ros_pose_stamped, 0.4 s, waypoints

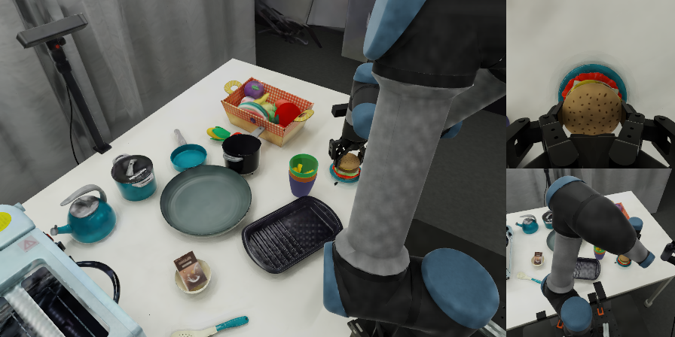R 306 -373 50, 0 0 -100, -68 -73 0, 61. Camera 121 390 757, 40 -58 -71, -82 -57 0
pose: {position: {x: 0.3060, y: -0.3727, z: 0.0501}, orientation: {x: -0.930, y: 0.368, z: 0.002, w: 0.000}}
gripper: {position: 0.0606}

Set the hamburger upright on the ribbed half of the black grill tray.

pose: {position: {x: 0.3148, y: -0.3668, z: 0.0994}, orientation: {x: -0.932, y: 0.362, z: 0.000, w: 0.001}}
gripper: {position: 0.0207}
